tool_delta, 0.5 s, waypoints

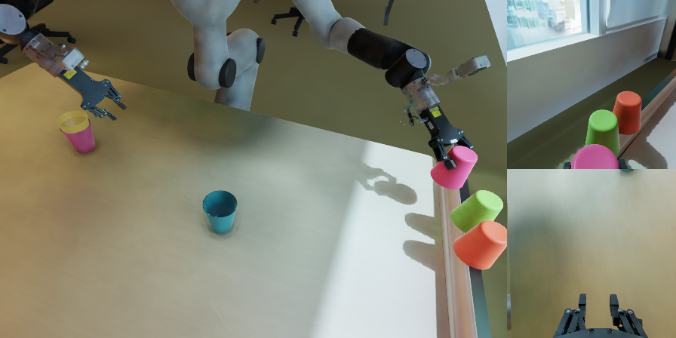R -323 457 634, 66 74 -7, -51 38 -77, 30. L 501 461 505, 40 42 -81, -90 0 -44, 61. Camera 619, 4 72 70, 100 -5 0

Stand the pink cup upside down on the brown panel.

R395580360460466514501 L500500500500500500490
